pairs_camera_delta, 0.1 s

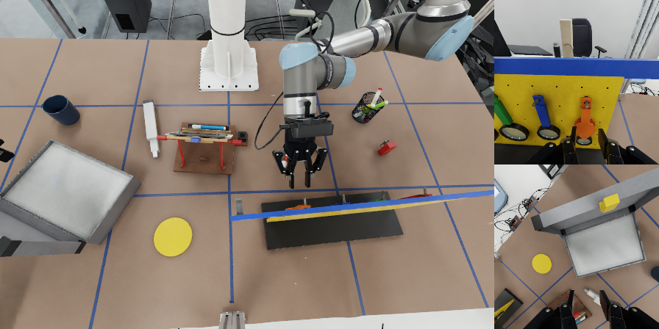R -483 -30 448, 8 37 92, -76 -58 30, 45. L 137 49 598, 5 96 27, -99 8 -9, 40. Camera 804, 5 -41 -91

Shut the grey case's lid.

R: position x=-87 y=+54 z=-37 rotation rx=+8.4 ry=-3.3 rz=-10.1 grip=+1 | L: position x=+0 y=+0 z=+0 grip=-1
